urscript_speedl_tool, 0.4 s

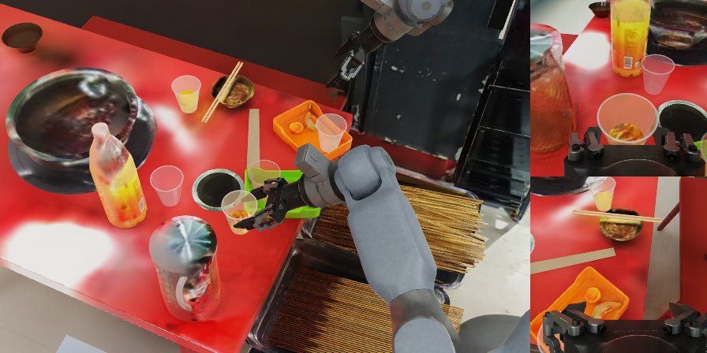R 157 1006 1107, -54 83 14, 25 0 97, 102. L -42 1047 738, -74 65 17, 22 0 97, 64. Camera 1154, 0 78 62, 100 -1 0

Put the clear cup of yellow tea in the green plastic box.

speedl(in_tool([0.000, 0.000, 0.000, 0.00, 0.00, 0.00]), a=5) # right
rq_move(1) # right
speedl(in_tool([-0.093, 0.136, -0.112, -0.51, 0.02, 0.43]), a=5) # left
rq_move(102) # left
